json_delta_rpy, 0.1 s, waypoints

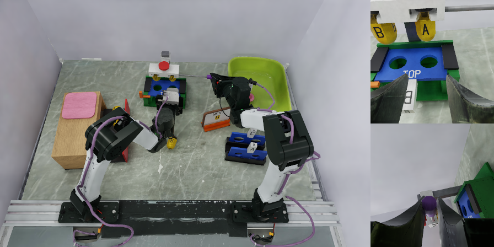R 500 -149 180, 96 20 -21, -22 1 -98, 16. L 446 25 115, 100 -8 3, -8 -100 -3, 55. Camera -178 0 946, 51 -3 -86, -1 -100 4

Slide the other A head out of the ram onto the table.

{"right": {"position": {"x": 0.0, "y": 0.1, "z": 0.0}, "rotation": {"roll": -0.6, "pitch": -0.2, "yaw": -0.1}, "grip": 0.10}, "left": {"position": {"x": 23.2, "y": 0.2, "z": 21.5}, "rotation": {"roll": -1.9, "pitch": -3.1, "yaw": 0.9}}}
